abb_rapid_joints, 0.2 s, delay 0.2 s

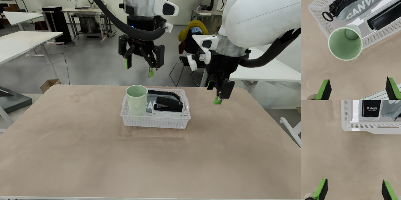R joints 36 -13 -13 -131 -4 118 -59, 442 -229 172, 0 0 -100, 100 -5 0, 82. L joints -25 3 -16 -99 5 101 -9, 444 41 264, 4 6 -100, -52 -85 -7, 82. Camera 26 8 485, 78 -1 -63, 0 -100 2
T_ROB_R: MoveAbsJ [35.6,-13.4,-12.8,-131.0,-4.5,118.0,-59.2], vmax, fine, tool0;
T_ROB_R: g_MoveTo 81.7;
T_ROB_L: MoveAbsJ [-24.9,2.7,-16.4,-98.9,5.1,101.2,-9.4], vmax, fine, tool0;
T_ROB_L: g_MoveTo 82.2;

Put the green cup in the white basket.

Stop;
